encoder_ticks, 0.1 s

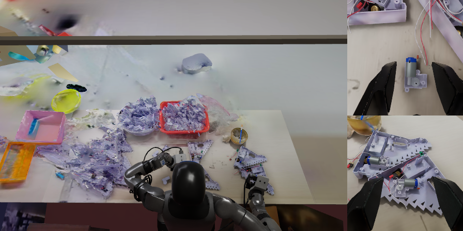R joints 60 -68 -12 -24 74 -26 -12, 164 -360 87, 85 -26 -46, -29 -96 1, 58. L joints -52 56 -48 -29 -36 61 -33, 223 31 32, 5 -56 -83, -99 -13 3, 42. Camera -120 45 1102, 54 3 -84, 5 -100 -1
2734,1278,1912,1771,2890,1757,1911,58,1456,2680,1501,1718,1633,2744,1678,42

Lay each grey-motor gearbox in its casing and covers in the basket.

2734,1278,1912,1771,2890,1757,1911,59,1464,2668,1481,1738,1656,2721,1685,42
